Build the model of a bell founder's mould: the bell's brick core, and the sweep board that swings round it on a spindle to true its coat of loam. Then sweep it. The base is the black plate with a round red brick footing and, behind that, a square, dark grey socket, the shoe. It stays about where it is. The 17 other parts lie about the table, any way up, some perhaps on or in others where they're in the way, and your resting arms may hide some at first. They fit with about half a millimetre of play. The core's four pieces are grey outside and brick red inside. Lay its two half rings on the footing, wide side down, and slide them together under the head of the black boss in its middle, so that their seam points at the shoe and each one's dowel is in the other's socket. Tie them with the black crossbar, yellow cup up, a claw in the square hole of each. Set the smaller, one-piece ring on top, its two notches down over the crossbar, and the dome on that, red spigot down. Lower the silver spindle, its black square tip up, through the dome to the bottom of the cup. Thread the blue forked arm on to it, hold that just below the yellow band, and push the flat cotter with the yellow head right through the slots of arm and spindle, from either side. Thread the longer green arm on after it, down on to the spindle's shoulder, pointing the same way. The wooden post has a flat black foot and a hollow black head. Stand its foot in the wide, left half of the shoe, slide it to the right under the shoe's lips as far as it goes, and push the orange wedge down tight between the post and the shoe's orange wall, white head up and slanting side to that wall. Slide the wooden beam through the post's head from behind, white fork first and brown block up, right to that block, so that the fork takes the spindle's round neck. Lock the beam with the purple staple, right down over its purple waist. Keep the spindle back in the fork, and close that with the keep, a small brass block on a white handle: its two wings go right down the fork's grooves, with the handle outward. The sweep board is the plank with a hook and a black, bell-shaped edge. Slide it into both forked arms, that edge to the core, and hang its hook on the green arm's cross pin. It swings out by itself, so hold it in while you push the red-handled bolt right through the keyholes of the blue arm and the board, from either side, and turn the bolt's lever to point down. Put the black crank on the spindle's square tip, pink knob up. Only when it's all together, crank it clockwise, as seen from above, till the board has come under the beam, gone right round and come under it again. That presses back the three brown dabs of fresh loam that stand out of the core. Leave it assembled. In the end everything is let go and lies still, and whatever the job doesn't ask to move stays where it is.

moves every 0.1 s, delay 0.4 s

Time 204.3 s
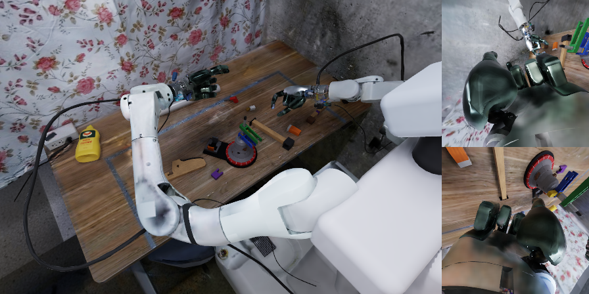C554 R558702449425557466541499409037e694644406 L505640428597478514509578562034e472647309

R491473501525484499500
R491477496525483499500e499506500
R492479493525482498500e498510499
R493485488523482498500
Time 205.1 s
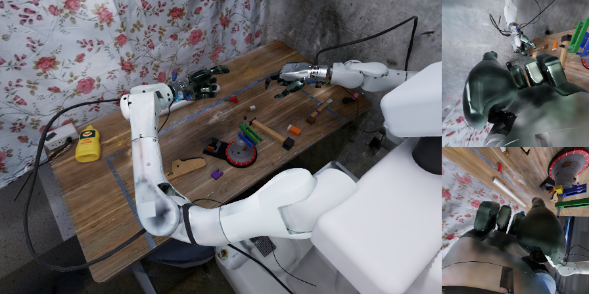C554 R550682449439578486575551458037e693643408 L505640428597478514509578562034e472647309

R505509485522480494500
R508516487521480494500
R512521488521480493500
R516528492521480491500e494509504
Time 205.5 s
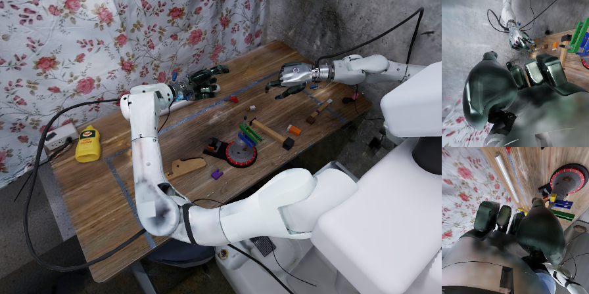C554 R551682443447585498585553499037e692641410 L505640428597478514509578562034e472647309

R518532494521480490500e494514503
R519540499519481490500
R521546501519481490500
R520556504516484490500e494510503
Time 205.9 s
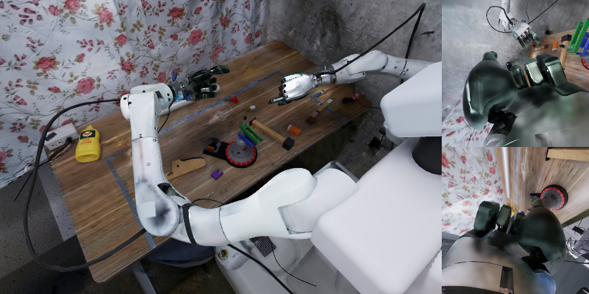C554 R556691439455589512584537539037e690641412 L505640428597478514509578562034e472647309

R517561505513487491500e493519501
R511558503507492494500
R506551501503495496500
R502540499501498498500
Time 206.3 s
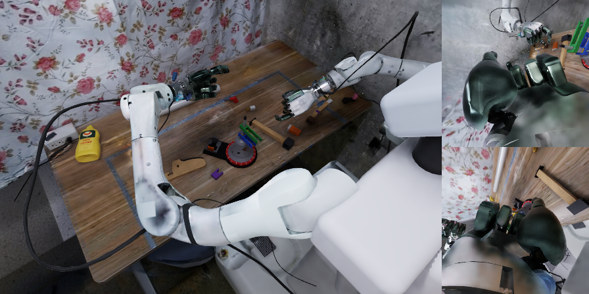C554 R564709441463589528573510567037e688644414 L505640428597478514509578562034e472647309

R501531498e494523493
R500519498e496520492
R500512499
R500504501
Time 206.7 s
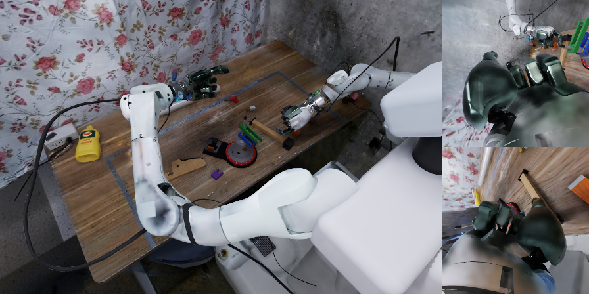C554 R567729443466588532568499573037e685651413 L505640428597478514509578562034e472647309

hold
hold
hold
R497507502500499500500
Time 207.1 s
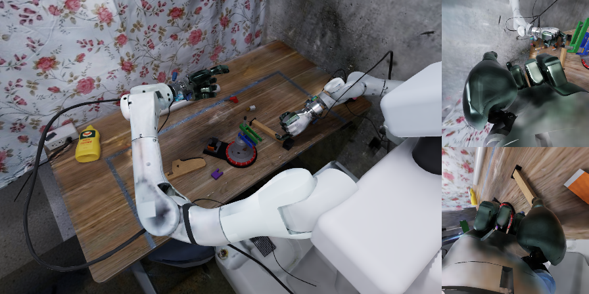C554 R567735443466589532568499573037e684656412 L505640428597478514509578562034e472647309

R494514505
R492521506
R491524507
R492521506
R494516504
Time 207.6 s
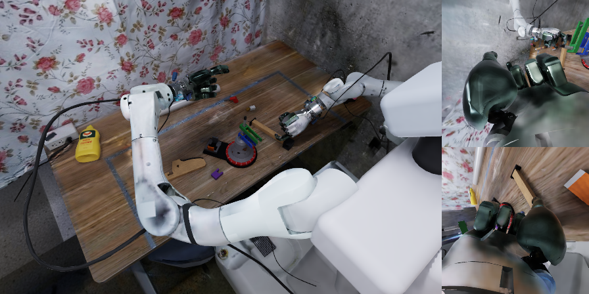C554 R566737444466588532567499574037e682658412 L505640428597478514509578562034e472647309

R496511503
R497508502
R499504501
hold
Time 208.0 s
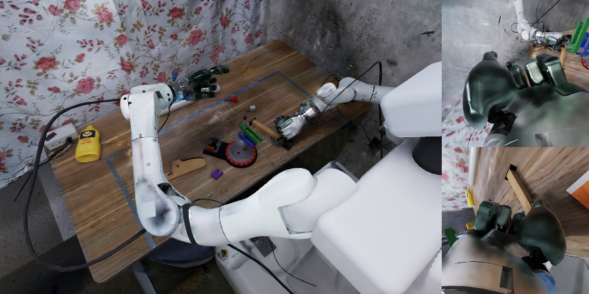C554 R563745447466589532567499574037e678663413 L505640428597478514509578562034e472647309

R500500500500499500461
R500501500500499500461
R500501500500500500484
R500500500500500500484
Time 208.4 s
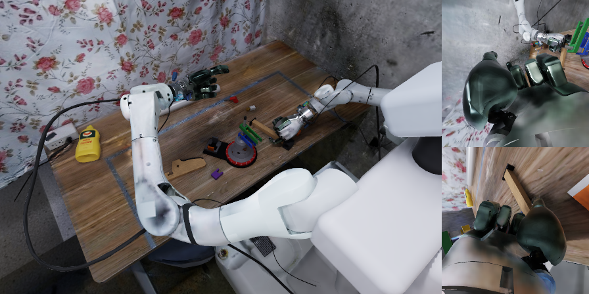C554 R562747447466589532567499574037e676664413 L505640428597478514509578562034e472647309

R500500500500500500484
R501496500
R501492500
R500482500
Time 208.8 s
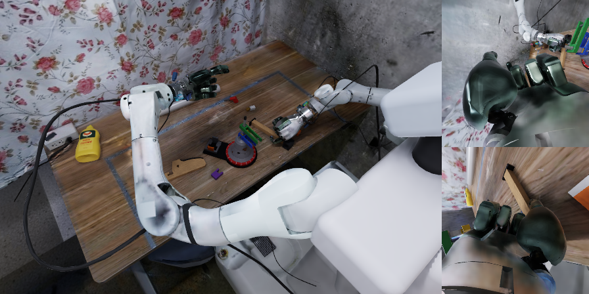C554 R562747447466589531567500574020e676664414 L505640428597478514509578562034e472647309

R499474501
R498471501
R499471501
R499482500
R499492501
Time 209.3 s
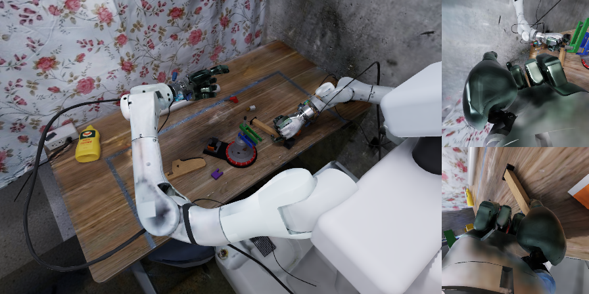C554 R562742447466589531567500574020e677662414 L505640428597478514509578562034e472647309

hold
hold
hold
hold
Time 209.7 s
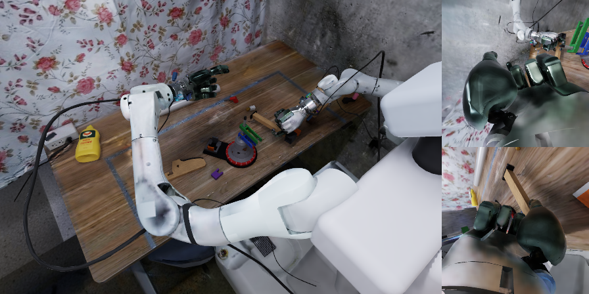C554 R562735447466589531567500574020e679659415 L505640428597478514509578562034e472646309

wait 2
R504496503 L497496500
R507492506498501500490 L494493500
R500482509491506498490 L488495501498498500500
R493474509485510496490 L483500502496497500500
R480468510482512496490 L476516505493494499500
R473470509479514495490 L471530508490492499500
R471475506479513495490 L471543510488491500500e499496500
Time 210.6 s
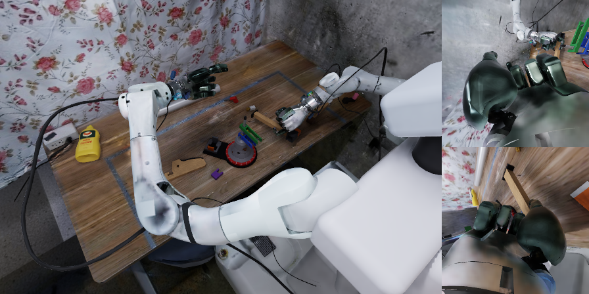C554 R564732448468591526569504572020e676659417 L503638428597478515508578562034e471645310

R474480505481512495490e464497524 L473546511488491500500e499497501
R475483505482512495490e473486524 L475548511489491500500
R477488506482512493490 L476548511489491499500
R473489502480513493490 L480550512489492499500
